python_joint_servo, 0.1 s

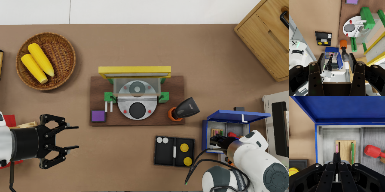R joints -41 -36 57 -157 44 139 -11, 409 -294 62, 20 2 -98, -9 -99 -4, 2. L joints 18 -25 -17 -126 -46 98 -80, 437 225 311, 3 -60 -80, 100 5 0, 53. Camera 484 11 870, 13 1 -99, -1 -100 -1
right.servo_j([-0.707, -0.624, 0.998, -2.737, 0.769, 2.431, -0.198])
right.gripper.move(0.002)
left.servo_j([0.307, -0.434, -0.302, -2.208, -0.795, 1.712, -1.399])
left.gripper.move(0.053)

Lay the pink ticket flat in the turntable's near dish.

right.servo_j([-0.665, -0.786, 0.916, -2.645, 0.667, 2.240, -0.177])
right.gripper.move(0.000)
left.gripper.move(0.054)
